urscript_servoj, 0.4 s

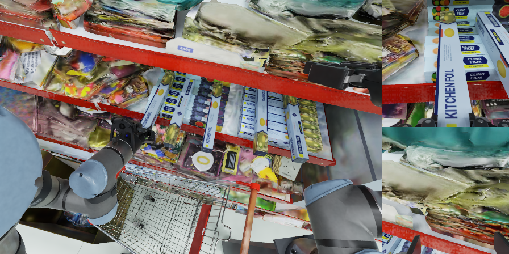R joints -8 -31 -125 -99 33 74, 374 -313 1450, 85 2 -53, 0 -100 -3, 87. L joints -104 -124 -141 51 83 4, 488 88 1081, 77 -32 -56, -39 -92 0, 33. Camera 130 -12 1675, 50 -10 -86, -11 -99 5
servoj([-0.1475, -0.5366, -2.1872, -1.7224, 0.5811, 1.2858]) # right
rq_move(1) # right
servoj([-1.8216, -2.1713, -2.4631, 0.8962, 1.4560, 0.0753]) # left
rq_move(158) # left

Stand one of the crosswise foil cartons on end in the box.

servoj([-1.8191, -1.9196, -2.5947, 0.7313, 1.4641, 0.0480]) # left
rq_move(254) # left
